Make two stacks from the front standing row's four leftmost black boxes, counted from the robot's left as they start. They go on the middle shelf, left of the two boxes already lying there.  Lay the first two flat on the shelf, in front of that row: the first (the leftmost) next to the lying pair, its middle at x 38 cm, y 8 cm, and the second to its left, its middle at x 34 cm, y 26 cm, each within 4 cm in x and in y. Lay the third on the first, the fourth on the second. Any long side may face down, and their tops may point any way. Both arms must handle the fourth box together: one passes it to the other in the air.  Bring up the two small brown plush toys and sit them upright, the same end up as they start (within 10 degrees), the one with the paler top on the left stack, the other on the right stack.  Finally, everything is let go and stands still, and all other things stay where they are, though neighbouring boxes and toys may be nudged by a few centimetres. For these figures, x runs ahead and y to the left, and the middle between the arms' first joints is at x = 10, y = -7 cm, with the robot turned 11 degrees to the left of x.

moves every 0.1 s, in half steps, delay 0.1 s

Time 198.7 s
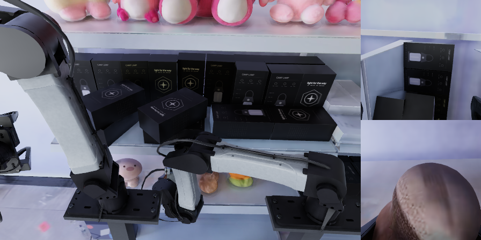C536 R494686401496524597600501504065 L398597362488520597496402520098

R549422417502500502490
R555420412504498499490
R554418410504498499490
R554414410506496497490
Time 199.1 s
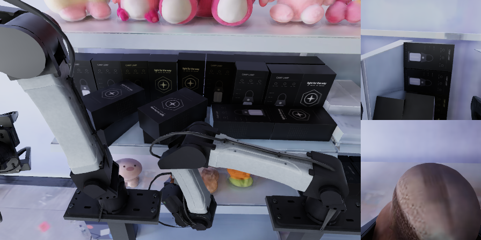C536 R501673386490526596599498510065 L398597362488520597496402520098

R555408412508494499490
R550398419510492498490
R544394424512492498490
R528386437514492500490
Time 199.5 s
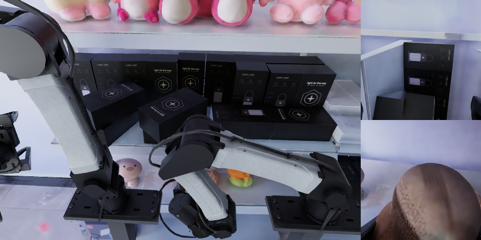C536 R507657370482525595598494520065 L398597362488520597496402520098

R517382444516492501490
R511376456516494501490
R508372462518496499490
R501366469518498501490
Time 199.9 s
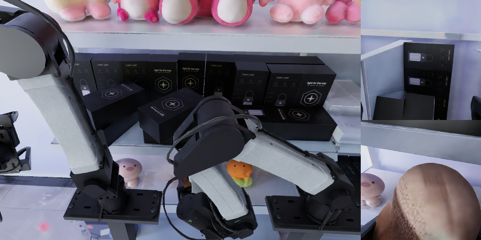C536 R507637361472519594596497529065 L398597362488520597496402520098

R498364474518500501490
R478370477515500506490
R458374478514500510490
R442380477510494509490
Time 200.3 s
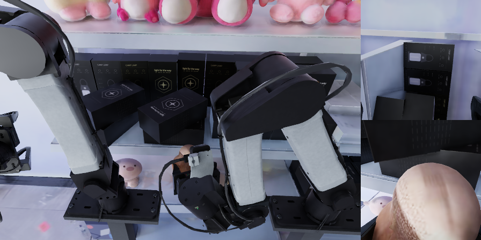C536 R502614356467511594594505533065 L398597362488520597496402520098

R431382475509490505490
R425378486507490507490
R421378499505492505490
R419388515505492503490
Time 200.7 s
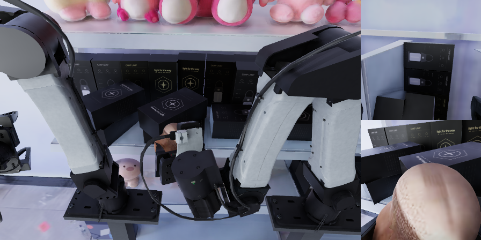C536 R490594353462506592592510537065 L398597362488520597496402520098

R416390530505494505490
R421424551
R425454561505498493490
R429474564504498489490
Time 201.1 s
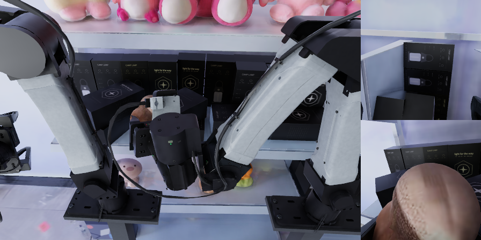C536 R479579359461503592591515538065 L398597362488520597496402520098

R445494546504496487490
R441510546504494487490
R434516555502494486490
R424516569502496486490
